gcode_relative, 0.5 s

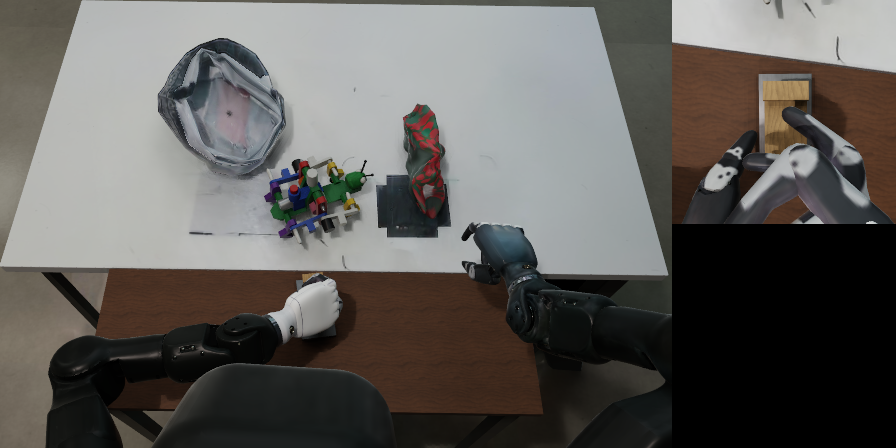R 498 -239 187, 21 75 -63, 94 2 34, 35, tips -74 86 152, -81 140 161, -83 101 130, -110 121 131, -96 103 84. L 447 14 74, 31 5 -95, 17 -99 0, 52, tips 66 89 156, 70 158 161, 74 111 130, 101 133 132, 88 112 84. Camera 28 -40 1102, 49 2 -87, 5 -100 1

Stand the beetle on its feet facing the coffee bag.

T1 G91 G1 X0.0 Y0.0 Z0.0 A0.0 B0.0 C0.0 S41.0
T2 G91 G1 X2.7 Y0.3 Z-12.4 A-0.1 B0.1 C0.0 S53.5
